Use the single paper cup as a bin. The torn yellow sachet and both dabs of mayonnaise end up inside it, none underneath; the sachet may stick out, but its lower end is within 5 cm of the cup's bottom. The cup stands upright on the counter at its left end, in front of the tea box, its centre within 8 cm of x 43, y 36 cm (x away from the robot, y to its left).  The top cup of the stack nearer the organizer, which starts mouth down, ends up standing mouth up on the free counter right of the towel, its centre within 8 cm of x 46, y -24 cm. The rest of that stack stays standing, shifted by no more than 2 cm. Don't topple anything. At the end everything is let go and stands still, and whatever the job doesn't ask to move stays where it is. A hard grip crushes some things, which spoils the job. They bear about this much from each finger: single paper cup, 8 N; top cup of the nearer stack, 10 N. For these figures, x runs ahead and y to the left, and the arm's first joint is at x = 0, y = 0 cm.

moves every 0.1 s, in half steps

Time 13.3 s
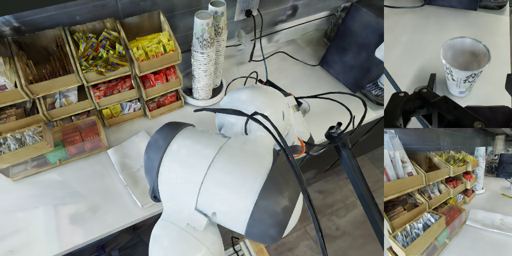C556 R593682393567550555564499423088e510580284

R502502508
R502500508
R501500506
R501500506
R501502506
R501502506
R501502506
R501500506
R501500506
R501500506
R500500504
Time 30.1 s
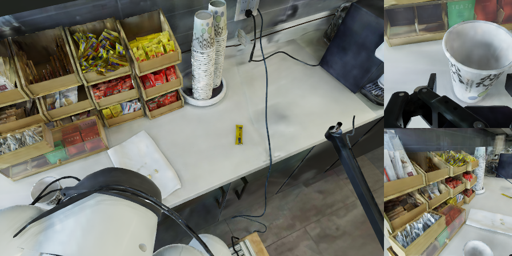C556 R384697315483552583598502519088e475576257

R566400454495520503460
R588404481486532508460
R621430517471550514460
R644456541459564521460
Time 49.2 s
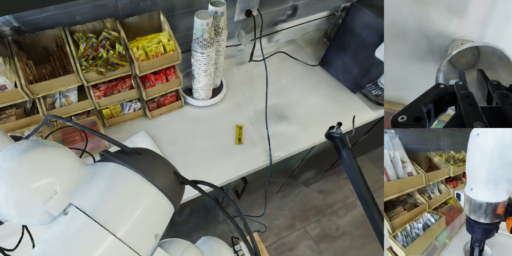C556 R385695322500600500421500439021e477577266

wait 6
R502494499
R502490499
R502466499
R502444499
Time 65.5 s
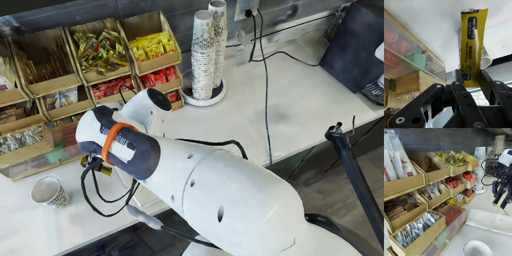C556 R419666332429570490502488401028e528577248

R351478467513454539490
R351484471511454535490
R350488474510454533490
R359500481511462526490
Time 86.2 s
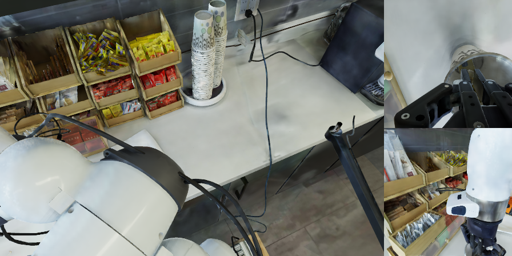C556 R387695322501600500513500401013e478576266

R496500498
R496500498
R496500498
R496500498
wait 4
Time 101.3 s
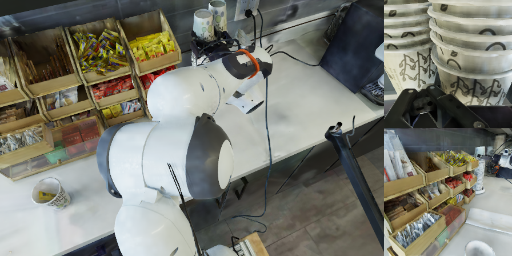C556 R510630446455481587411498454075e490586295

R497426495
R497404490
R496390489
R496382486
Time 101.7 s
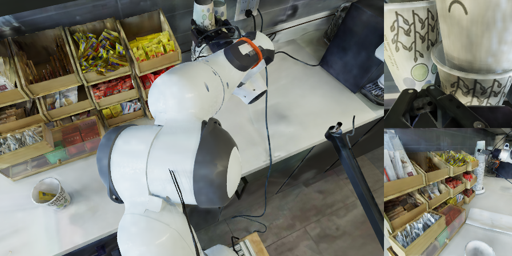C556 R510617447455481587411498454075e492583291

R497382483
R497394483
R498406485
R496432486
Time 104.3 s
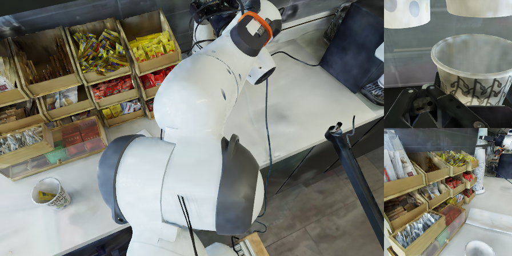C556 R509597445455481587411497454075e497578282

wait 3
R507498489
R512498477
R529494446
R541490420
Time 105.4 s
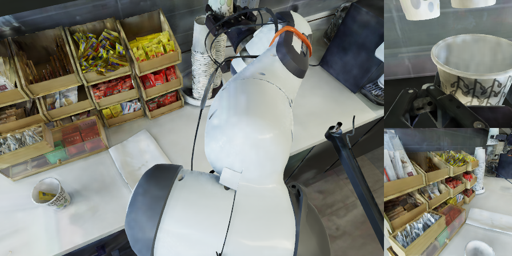C556 R520598429456484588411493454075e509574266

R503540382460486567500
R485556395447484584500
R476568407437482595500
R475572413433482599500
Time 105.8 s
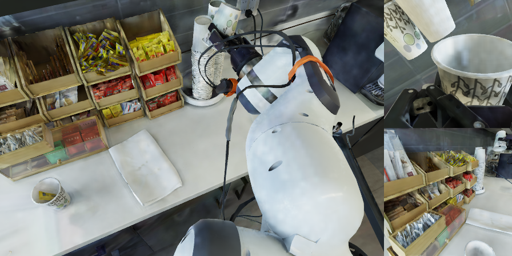C556 R521608414455490589425451456075e522575250

R479574417431482603500
R482574418429484604500
R486578420429486604500
R488582424428488602500
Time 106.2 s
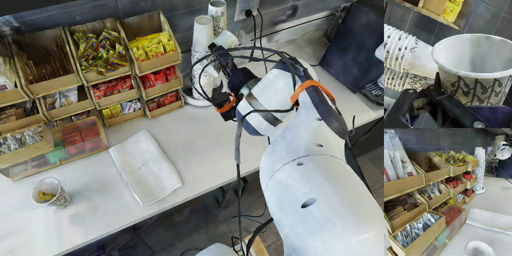C556 R517623402449499586471406482075e529577241

R490594432426492603500
R492604440423496603500
R493616448422502604500
R492624454421504602500
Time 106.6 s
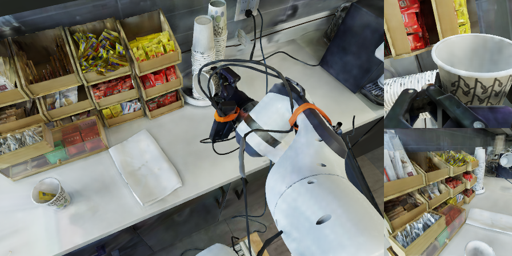C556 R514640392446506584522405521075e532579237

R492630458418506601500
R490632464418506601500
R492634467417506600500
R493636472417506600500
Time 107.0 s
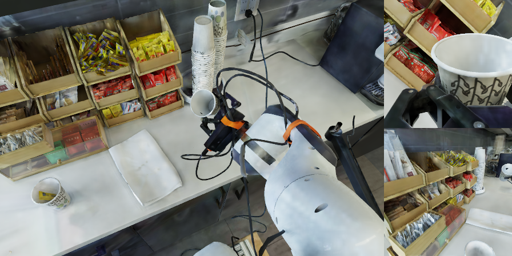C556 R511661385443512582563443552075e533579241

R496638477422506589500
R500632484432506574500
R507598496452504549500
R516574507469504530500
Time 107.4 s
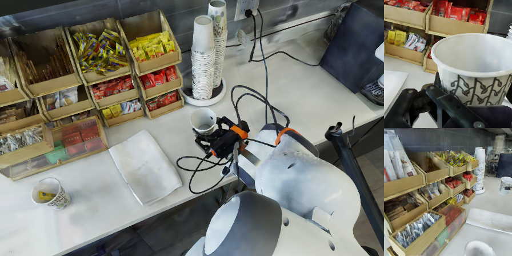C556 R508680379438516577576489564075e530578255

R519552517481506516500
R522560522485506514500e574538531
R526558524494508513500
R529564525497508511500
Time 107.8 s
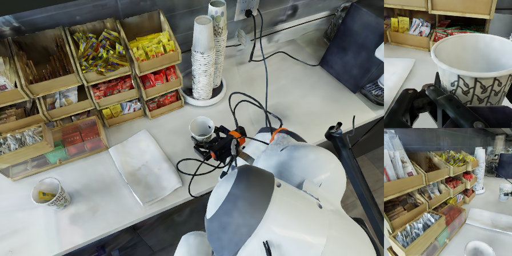C556 R507691378437521575576497565075e531579263

R529552525503508510500
R530540527507508508500
R531522528507506505500
R532508530506506503500
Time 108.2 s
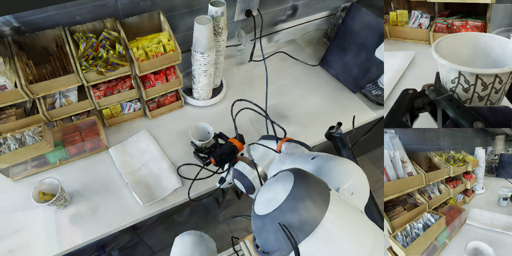C556 R506700377437519575577501564075e545587264

R533500529504506500500
R532492527504506500500
R532488527505506497500
R533488525505506497500
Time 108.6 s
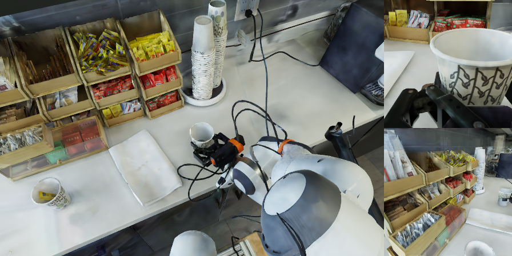C556 R506701378437518575577502564075e549590265

R533488525505506497500
R533488525505506497500
R533488525505506497500
R535488524505506497500
R535488524503506498500
R535488524503506498500
R533488525503506498500
R533486525503506498500
R533486525503506498500
R533486525503506498500
R533486525503506498500
R533486525503506498500
R531488521503506498500
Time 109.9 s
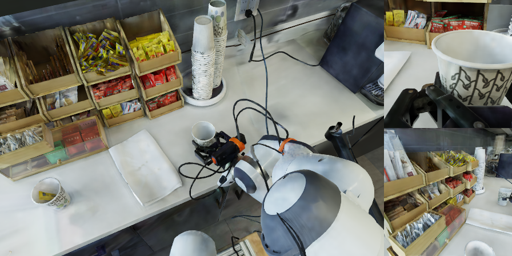C556 R508700380438518576577500563075e549590265

R522492515
R513496506
R506498503
R504500502
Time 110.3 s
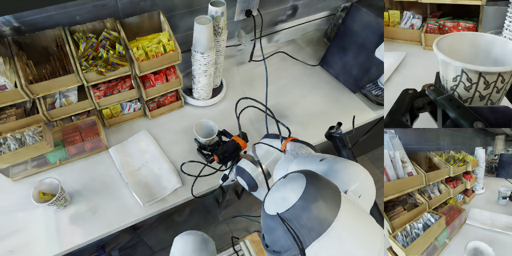C556 R510700381438518577578499563075e549590265

R504500502
R504500502
R504498502
R504498502
R504498502
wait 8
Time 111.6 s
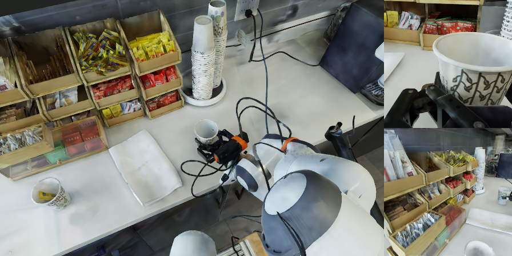C556 R511700381439517577578500562075e549590265

R500500500500500500513
R499500498500500500513
R499500498500500500511
hold
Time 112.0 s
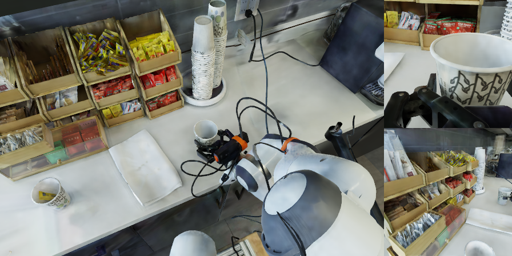C556 R511700381439517577579500562088e549590264

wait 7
R503500494
R509498488
R521498472
R529496458
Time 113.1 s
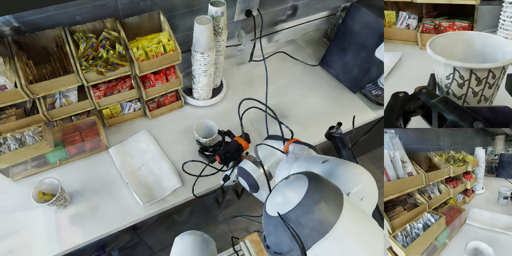C556 R513700380440518578580500561088e549590263

R536488439
R539478428
R537458425500494500500
R531442426497492499500e386426476
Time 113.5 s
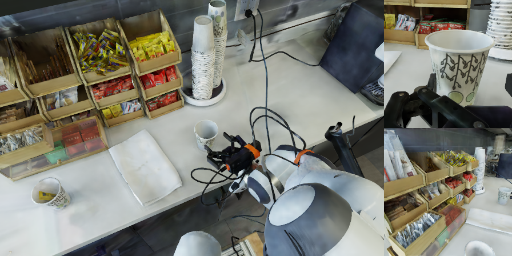C556 R521696373442514580581499559088e546587258

R519430433495490499500
R509430439491490496500
R496452449488490495500
R487478454484490493500e315444583
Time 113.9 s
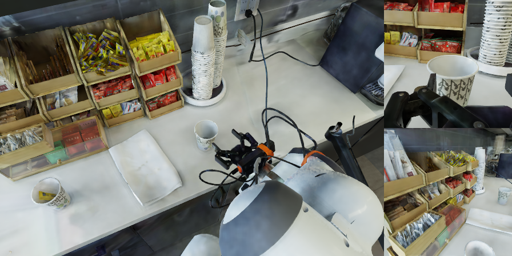C556 R526684368441511580580498560088e531578256

R483502466484492493500
R482504478487494494500
R486500487493494495500
R489498490495496499500
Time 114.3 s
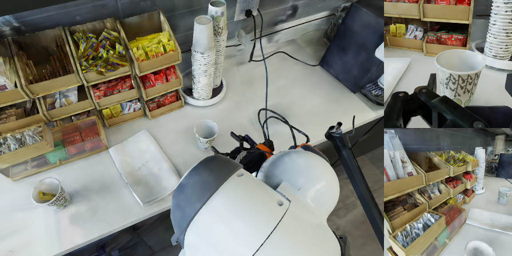C556 R525685365440517578579498561088e519575263

R492496491
R492494491
R490494492
R489494493
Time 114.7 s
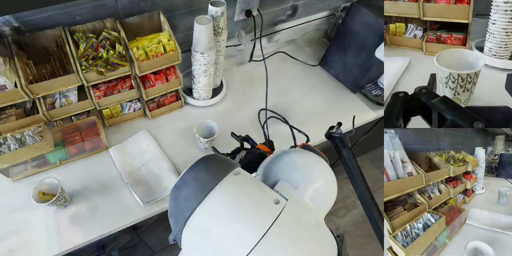C556 R525685365440517578579498561088e518575263

R489496493
R489496493
R489496493
R489496493
R489496493
R489496493
R491496493
R494498494
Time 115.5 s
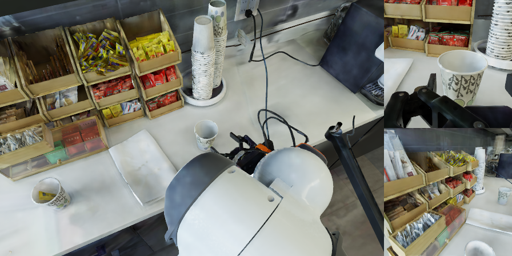C556 R524684365439517577578500562088e517575264

R496500498
hold
hold
hold
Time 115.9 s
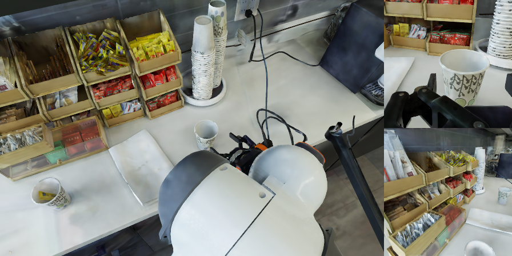C556 R524685364439518577578500562088e515575265

hold
hold
hold
hold
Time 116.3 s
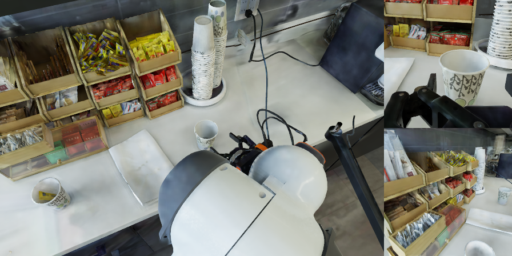C556 R524685364439517577578500562088e515575265

hold
hold
hold
hold
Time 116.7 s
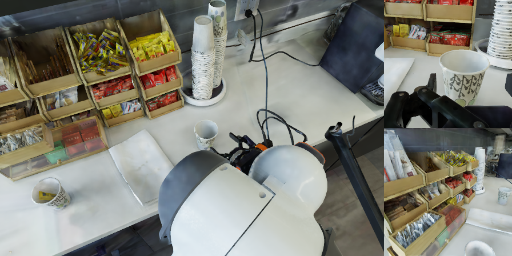C556 R524684364439517577578500562088e515575265

hold
hold
hold
hold
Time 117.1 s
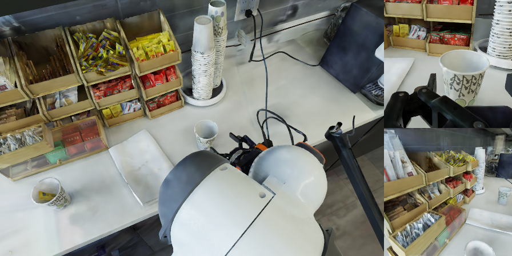C556 R524684364439517577578500562088e515575265

done
